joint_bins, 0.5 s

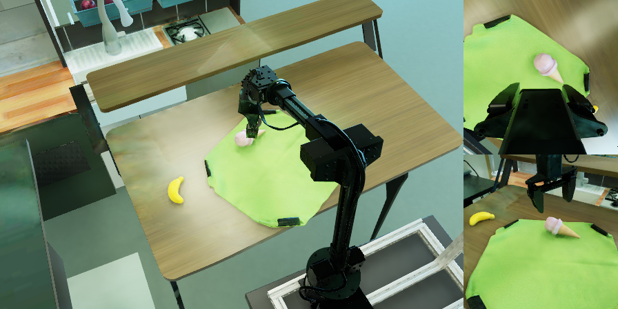R joints -1 10 6 0 65 -61, 356 -7 107, 13 -1 -99, 85 -51 11, 56. Camera -186 288 840, 53 -24 -81, -41 -91 0

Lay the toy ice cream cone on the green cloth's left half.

129 154 101 128 142 63 255
